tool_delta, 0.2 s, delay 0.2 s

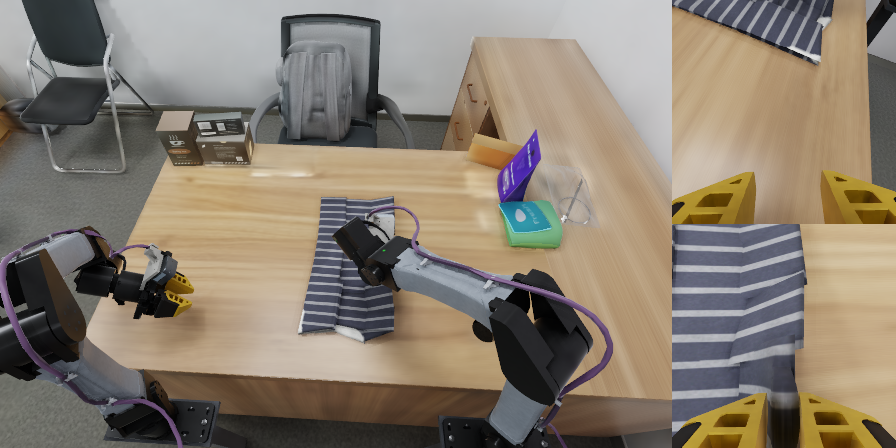R 109 714 420, 21 75 62, 98 -17 -13, 11. L -315 698 310, 85 52 4, 18 -24 -95, 29. Camera 818, 0 81 58, 100 0 0

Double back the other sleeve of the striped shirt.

R502442489475497483489 L500500500500500500501
